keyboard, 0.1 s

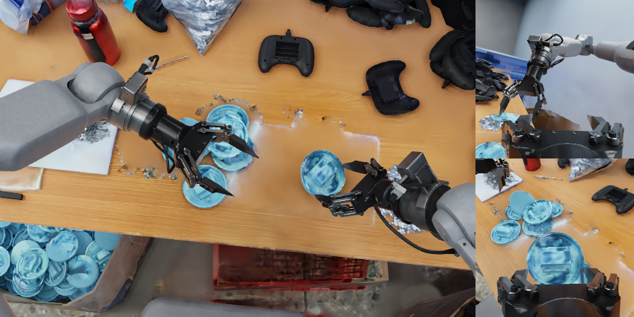R 171 1037 292, -57 73 38, 68 16 71, 85. L 9 951 279, 86 8 -50, -47 -24 -85, 87. Camera 1142, 0 95 31, 100 0 0

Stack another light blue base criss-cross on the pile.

R> d10 f10 s2 k1 e1 l4 x6 L> f4 w1 i3 e2 j1
